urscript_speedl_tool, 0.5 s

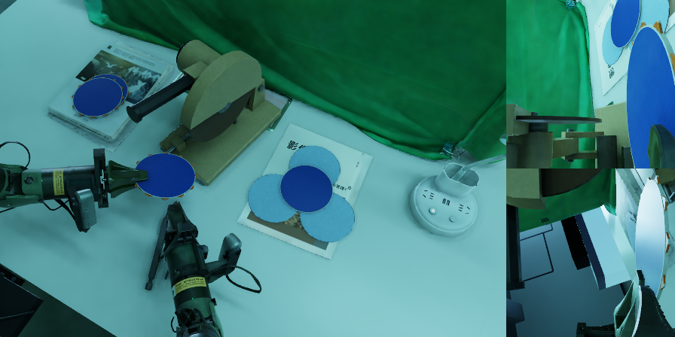R -135 684 270, -30 19 94, -19 95 -25, 27. L -211 697 355, 94 26 22, -20 94 -26, 3. Camera 829, 1 88 47, 100 -1 0

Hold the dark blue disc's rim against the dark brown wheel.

speedl(in_tool([0.000, 0.000, 0.000, 0.00, 0.00, 0.00]), a=5) # right
rq_move(189) # right
speedl(in_tool([-0.001, -0.001, 0.001, 0.00, 0.00, 0.00]), a=5) # left
rq_move(255) # left
